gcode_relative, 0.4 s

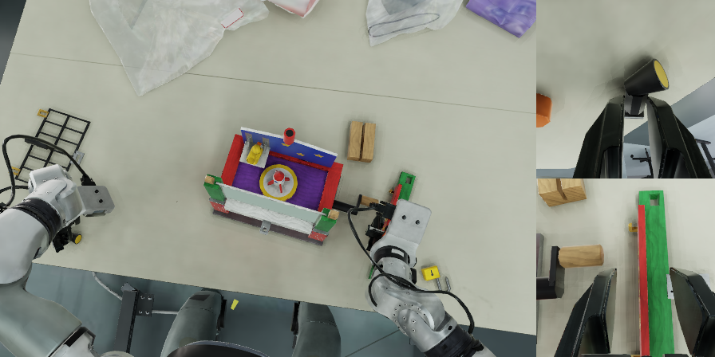R 297 -200 56, 70 -12 -70, -17 -99 0, 35. L 175 355 18, -37 19 -91, -75 -64 17, 13. Camera 141 -16 837, 24 4 -97, 17 -98 0

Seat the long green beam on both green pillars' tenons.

T1 G91 G1 X0.0 Y0.0 Z0.0 A0.0 B0.0 C0.0 S35.4
T2 G91 G1 X-1.1 Y-2.1 Z26.9 A-0.7 B0.1 C0.0 S0.0
